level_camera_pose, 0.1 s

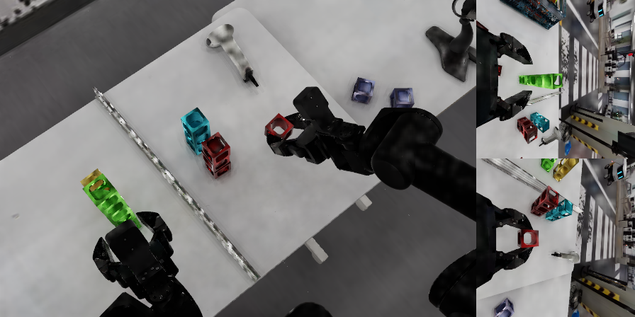R 92 1062 480, -51 72 48, 68 0 73, 44. L -212 947 227, -48 62 62, 80 1 60, 72. Camera 1167, 0 93 36, 100 0 0
R523765370449572548568500573044 L447737307452562562580501560072

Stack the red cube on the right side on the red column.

R517758368450571550570500571000 L448745302456567560581501558074
